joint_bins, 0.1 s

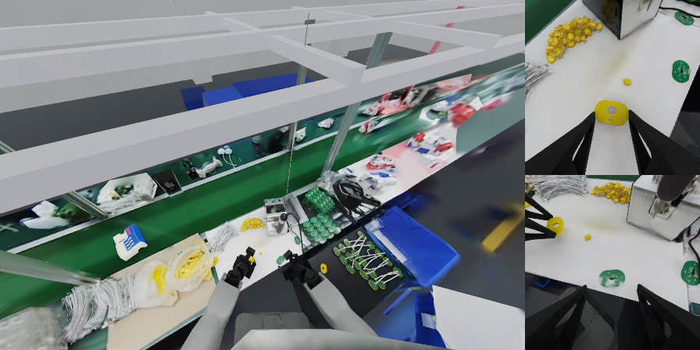R joints 13 -15 26 75 2 -10 15, 385 -59 40, 52 48 -70, 65 -76 -4, 76. L joints -16 12 -17 -77 -5 18 11, 397 131 39, 57 -29 -77, -50 -87 -4, 51. Torso joints -30. Base. Camera 157 60 1028, 65 0 -76, -1 -100 0

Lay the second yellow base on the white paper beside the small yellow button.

127 129 128 125 128 128 128 217 129 128 128 130 128 127 128 135 128 128 128 128
